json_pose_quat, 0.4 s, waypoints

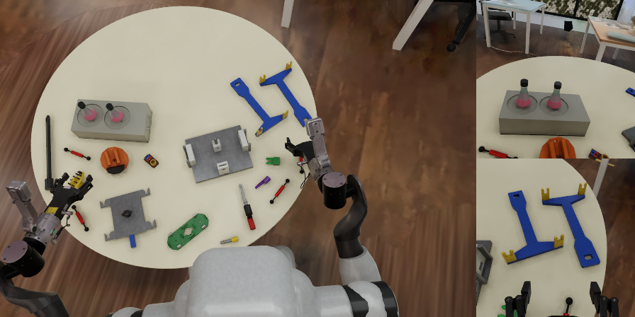R 467 -228 140, 82 11 -56, 14 -99 2, 71. L 400 436 194, 87 -29 -40, -24 -96 17, 71. Camera 63 -4 1176, 33 -2 -94, -11 -99 -2
{"right": {"position": [0.467, -0.228, 0.140], "rotation": [0.024, -0.882, -0.070, -0.466], "gripper": 0.071}, "left": {"position": [0.400, 0.436, 0.194], "rotation": [0.136, 0.833, -0.056, 0.533], "gripper": 0.071}}

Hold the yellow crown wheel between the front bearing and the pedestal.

{"left": {"position": [0.392, 0.468, 0.117], "rotation": [0.156, 0.807, 0.153, 0.549]}}
